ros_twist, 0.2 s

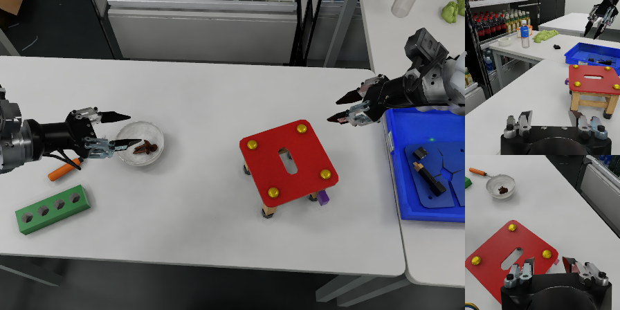R 609 -163 253, 24 54 -81, 91 -42 -1, 46. L 543 246 240, 46 -73 -50, -85 -53 -1, 59. Camera 167 14 896, 45 3 -89, 7 -100 0

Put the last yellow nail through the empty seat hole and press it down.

right_twist: {linear: {x: -0.038, y: -0.077, z: 0.155}, angular: {x: -0.01, y: 0.00, z: 0.01}}
right_gripper: {position: 0.060}
left_twist: {linear: {x: 0.000, y: 0.000, z: 0.000}, angular: {x: 0.00, y: 0.00, z: 0.00}}
left_gripper: {position: 0.060}
